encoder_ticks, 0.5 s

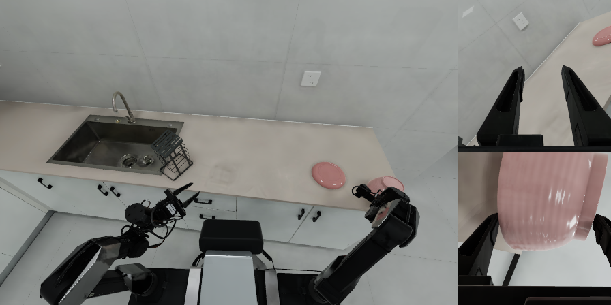R joints -42 121 -48 -46 0 -91, 358 -679 77, 64 -61 -46, 33 -33 89, 82. L joints -29 77 -15 -73 -26 32, 242 137 301, 60 -78 17, -59 -57 -57, 33. Camera -97 -12 903, 64 4 -76, 4 -100 -2
1574,3428,1501,1522,2050,1017,82,1720,2919,1875,1216,1756,2407,33

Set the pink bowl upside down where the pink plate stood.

1572,3465,1530,1464,2056,1015,42,1720,2919,1875,1216,1756,2407,35
